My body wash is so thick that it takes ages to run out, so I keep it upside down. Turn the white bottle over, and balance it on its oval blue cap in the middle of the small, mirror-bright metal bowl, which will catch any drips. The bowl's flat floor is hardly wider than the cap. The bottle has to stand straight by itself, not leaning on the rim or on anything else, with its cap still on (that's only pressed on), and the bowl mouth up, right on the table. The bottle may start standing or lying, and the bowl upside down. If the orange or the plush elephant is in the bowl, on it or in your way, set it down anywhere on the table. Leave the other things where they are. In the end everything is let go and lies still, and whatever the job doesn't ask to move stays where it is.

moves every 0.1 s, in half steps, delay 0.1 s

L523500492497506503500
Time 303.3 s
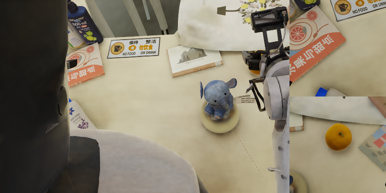C558 R537663364500558582600497502121e528662240 L392659381533555577591501460121e385658266

L545500484496510506500
L563498478497514508500
L570500475495516509500e481498493
L570500475493516508500e470496496
L569502473493518510500
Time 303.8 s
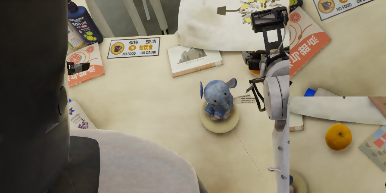C558 R537663364500558582600497502121e528662240 L405659377537560571586505450121e384658265

L572500474495520509500
L573498476495518509500
L544496487498510505500e465492509
L546496486497512503500e455490512
L555504477495516509500
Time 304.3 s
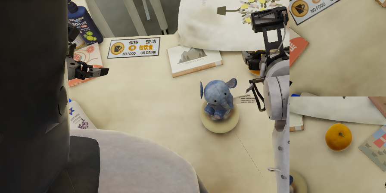C558 R537663364500558582600497502121e528662240 L420660372542565563579508439121e379657268

L572500474497520508500
L544496487500512504500e470490520
L546496486497512503487e463486525
L556500479497516508487
L573498476496520506491
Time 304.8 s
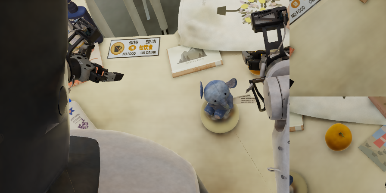C558 R537663364500558582600497502121e528662240 L434660366546570555569510428110e373655273

L544500485497512503500e477486532
L546498486497512503500e469482538
L554504480497516508500
L573500476495520504500
L544500487496512502500e487484539
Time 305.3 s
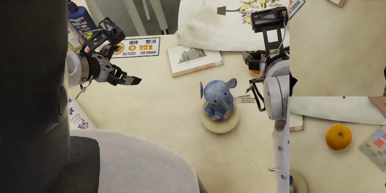C558 R537663364500558582600497502121e528662240 L449660361550574545558510419108e372652282

L546498486499512503500e479478545
L553502481499516507500
L572500474495520504500
L546500486496512502500e498482540
L546500486499512503500e492476545
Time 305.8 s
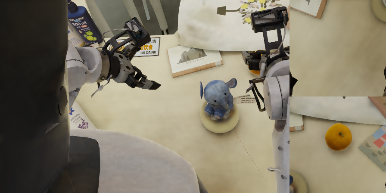C558 R537663364500558582600497502121e528662240 L462660356554575537548508413108e374649292

L552504483498516505500
L569500473497520503500
L545498484499512503500e509478540
L545500484498512501500e503472545
L554504484497518503500
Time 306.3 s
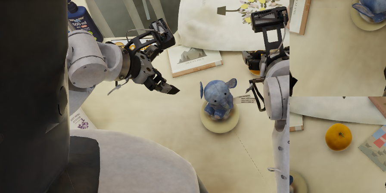C558 R537663364500558582600497502121e528662240 L474660352556578529537508407108e377644302

L568502476497520503500
L545498484498512501500e518476536
L538500487498510501500e507470539
L533502491500510504500
L538500487499512503500
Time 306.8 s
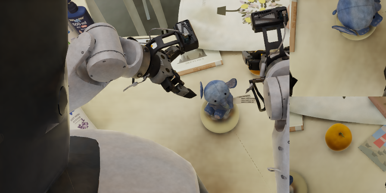C558 R537663364500558582600497502121e528662240 L487660347558579520525506403108e382639311

L534500487498510501500
L527502492498506501500e506472528
L523500492498506501500e499468531
L511504500
L508510499500504500500
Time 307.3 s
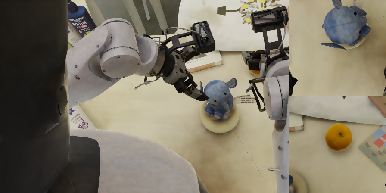C558 R537663364500558582600497502121e528662240 L493661345558580515519505402108e385635316

L509512496
L511512495e498482516
L513512494498504501500e497478519
L503508501
hold
